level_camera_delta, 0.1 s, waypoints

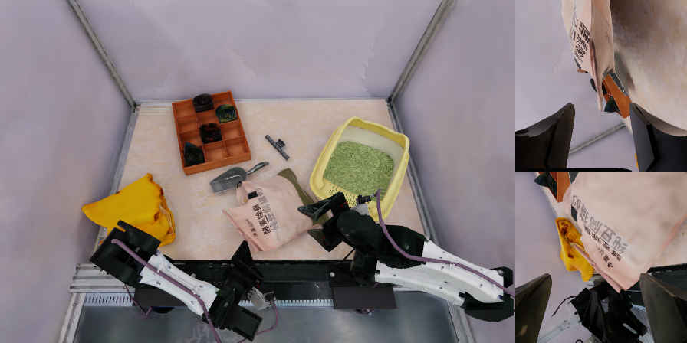R 122 775 287, -49 56 67, 36 83 -44, 89. L -70 848 215, 43 40 81, -37 90 -24, 54. Camera 970, -3 87 50, 100 3 0

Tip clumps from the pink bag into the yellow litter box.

R501501502500501500500 L503494500504500494499
